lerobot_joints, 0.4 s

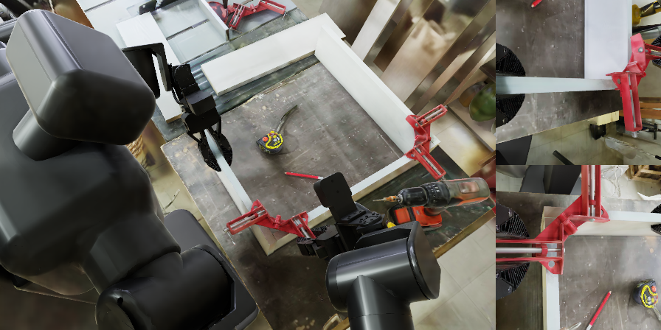R joints 38 -87 -27 -141 -37 50 51, 271 -252 163, -5 39 -92, 98 -17 -13, 29. L joints 5 37 -24 -133 -15 32 -76, 251 33 103, -12 -72 -69, -99 16 0, 19. Camera 52 -307 950, 27 32 -91, 77 -64 0
{"right_j1.pos": 38.2, "right_j2.pos": -87.4, "right_j3.pos": -27.4, "right_j4.pos": -140.9, "right_j5.pos": -37.3, "right_j6.pos": 49.8, "right_j7.pos": 50.9, "right_grip.pos": 27, "left_j1.pos": 5.0, "left_j2.pos": 36.9, "left_j3.pos": -23.9, "left_j4.pos": -132.7, "left_j5.pos": -14.9, "left_j6.pos": 32.3, "left_j7.pos": -75.6, "left_grip.pos": 18}

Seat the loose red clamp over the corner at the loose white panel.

{"right_j1.pos": 37.9, "right_j2.pos": -90.4, "right_j3.pos": -26.9, "right_j4.pos": -140.6, "right_j5.pos": -41.7, "right_j6.pos": 49.5, "right_j7.pos": 47.7, "right_grip.pos": 0, "left_j1.pos": 5.0, "left_j2.pos": 36.8, "left_j3.pos": -24.2, "left_j4.pos": -132.6, "left_j5.pos": -15.1, "left_j6.pos": 32.5, "left_j7.pos": -75.5, "left_grip.pos": 0}
